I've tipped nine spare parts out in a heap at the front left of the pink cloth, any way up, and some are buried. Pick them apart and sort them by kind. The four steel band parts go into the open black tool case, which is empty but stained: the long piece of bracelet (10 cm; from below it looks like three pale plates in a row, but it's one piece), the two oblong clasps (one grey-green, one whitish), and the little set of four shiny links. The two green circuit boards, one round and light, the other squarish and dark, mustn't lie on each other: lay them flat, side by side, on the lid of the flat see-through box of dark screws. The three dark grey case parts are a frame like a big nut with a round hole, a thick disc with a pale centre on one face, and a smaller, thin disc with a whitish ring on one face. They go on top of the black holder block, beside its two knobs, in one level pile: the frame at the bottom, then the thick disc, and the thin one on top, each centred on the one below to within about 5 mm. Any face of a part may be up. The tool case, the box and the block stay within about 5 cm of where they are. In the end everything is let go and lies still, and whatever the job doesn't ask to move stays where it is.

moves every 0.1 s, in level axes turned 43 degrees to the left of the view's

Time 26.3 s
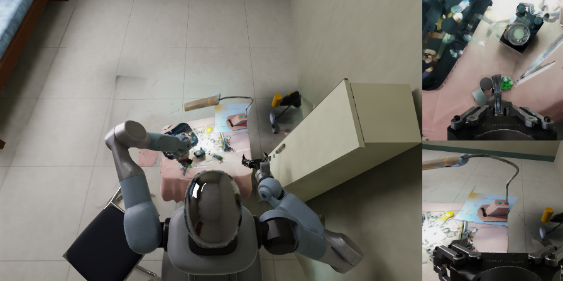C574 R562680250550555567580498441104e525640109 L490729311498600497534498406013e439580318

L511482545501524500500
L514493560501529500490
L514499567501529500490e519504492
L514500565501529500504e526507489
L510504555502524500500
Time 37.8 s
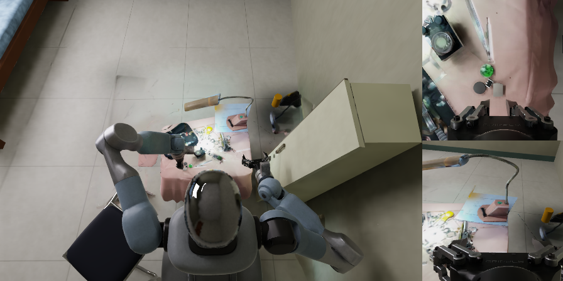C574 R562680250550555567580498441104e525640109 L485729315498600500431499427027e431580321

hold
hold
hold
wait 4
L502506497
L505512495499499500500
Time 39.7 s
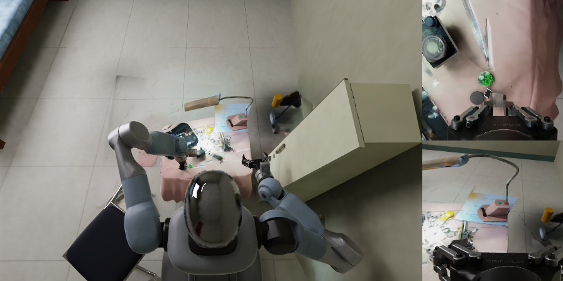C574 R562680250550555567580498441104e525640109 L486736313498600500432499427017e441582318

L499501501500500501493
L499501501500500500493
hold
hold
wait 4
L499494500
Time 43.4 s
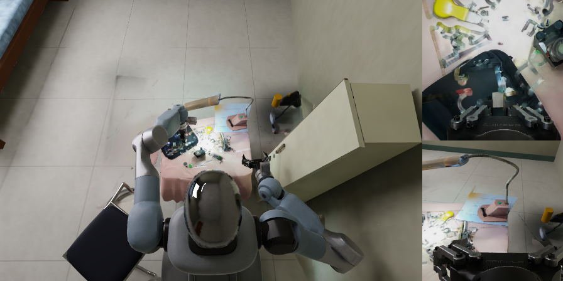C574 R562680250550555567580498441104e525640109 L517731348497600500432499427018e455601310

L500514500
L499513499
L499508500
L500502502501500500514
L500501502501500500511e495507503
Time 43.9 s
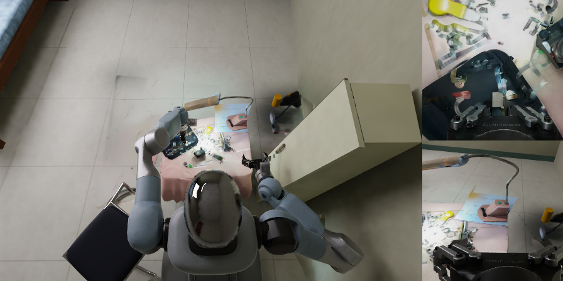C574 R562680250550555567580498441104e525640109 L517735348497600501431499427023e456605309

L500501501500500500508e495507503
L501501497
hold
hold
hold
L500489501
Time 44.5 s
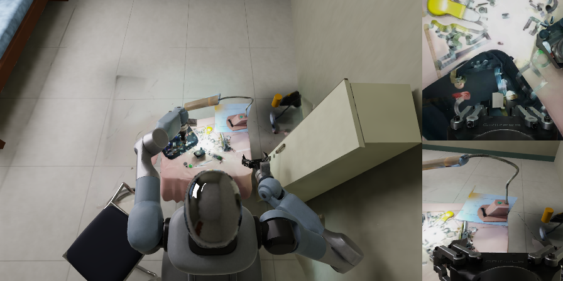C574 R562680250550555567580498441104e525640109 L517735348497600500432498427027e454605310

L500479501
L493476488500501500500
L485479473500503500500
L474489452499506501508e465470520
L468496440499508501508e462478519
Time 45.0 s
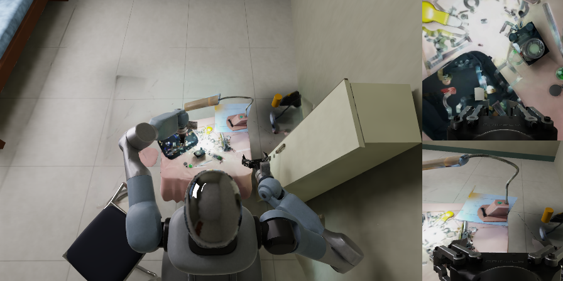C574 R562680250550555567580498441104e525640109 L509726338497600503429500430032e445592317

L467501431497508500506
L467500433498509500500
L472504449499507500500
L479508460499506500500
L489506480
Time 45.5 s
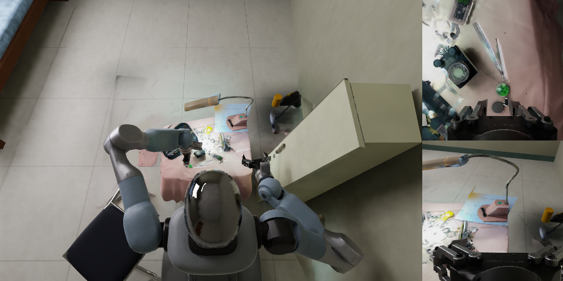C574 R562680250550555567580498441104e525640109 L497728314497600501422498438035e435587321

L495502492e502497499
Le503496498
hold
hold
hold
L502506496
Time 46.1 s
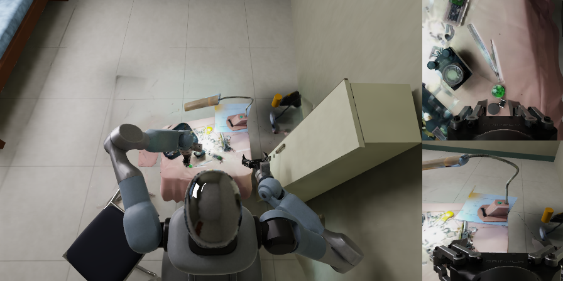C574 R562680250550555567580498441104e525640109 L496729313497600501421499438035e436587321

L504512494
L503515494
L503515496e513505495
L502512499e513501494
L499510502
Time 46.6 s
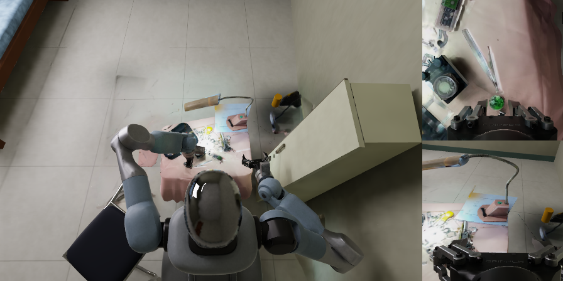C574 R562680250550555567580498441104e525640109 L498735310497600500421498439035e441589319

L499506504
L500504501
L500502501500500500483
L500502501500500500483e507495496
L500501501500499500488e507495496
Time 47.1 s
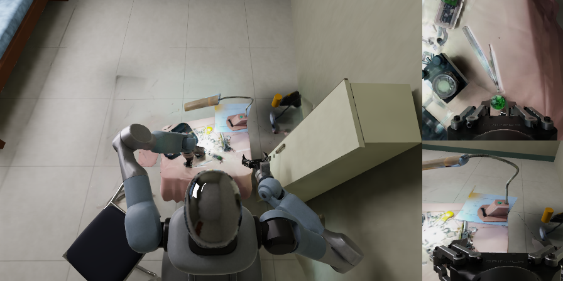C574 R562680250550555567580498441104e525640109 L498736311497600500421498438025e442589318

L500501502501500500494
L500501501501500500494
L499501501501500500494
L499501501500500500504
hold
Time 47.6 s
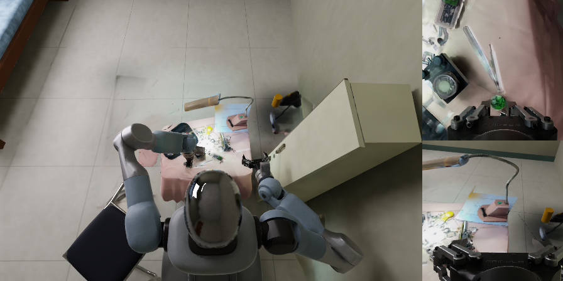C574 R562680250550555567580498441104e525640109 L498736311497600501421498438025e443588318

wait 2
L499494501
L499488501
L506475499501502500500
L512466496500504500500
L531467491500507500500
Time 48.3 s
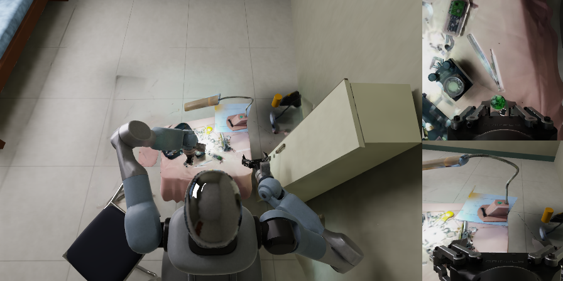C574 R562680250550555567580498441104e525640109 L499728310497600501420498440025e442582317

L544474488501509499500
L555486485501510499500
L556494487500509499500
L555504487500508499500e531527482
L551510489501508499500e527535483
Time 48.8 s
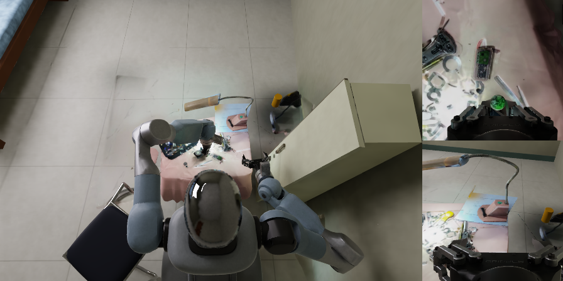C574 R562680250550555567580498441104e525640109 L526723303497600502410498456025e459585307

L537517490500505500500
L525520493500504500500
L510513501e503520497
L503505500e498510502
hold
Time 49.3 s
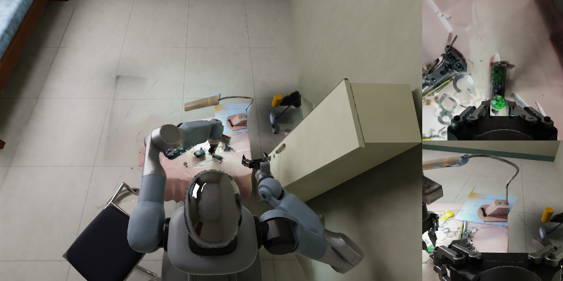C574 R562680250550555567580498441104e525640109 L535729300497600502408498461025e465596303

hold
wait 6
L503508494
L506517487
L504515486
L502509490
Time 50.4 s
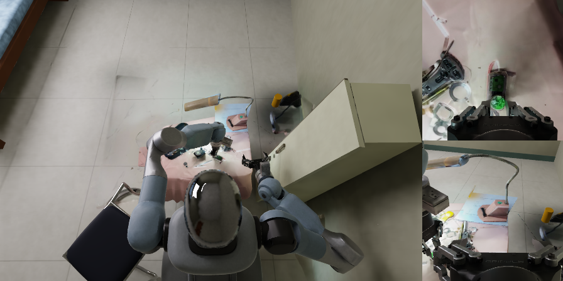C574 R562680250550555567580498441104e525640109 L535733297497600502408498461025e465602302

L502502499500500499514
L501501499500500499510e495508504
L500501499500500500507e495507504
L500501496
L501500498
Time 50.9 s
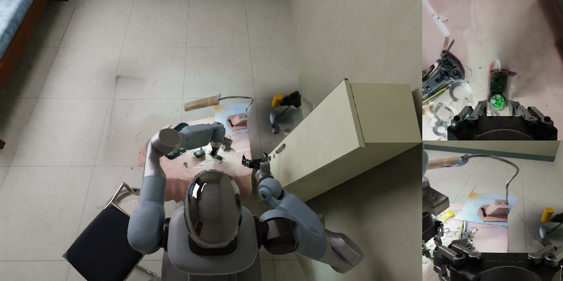C574 R562680250550555567580498441104e525640109 L536734297497600502408498460034e464605303

L502499499
L501500498
L501500498
L501500498
L501500498
L501493498
L501487498
L492473503499501499500
L482463509499502499500e473477524
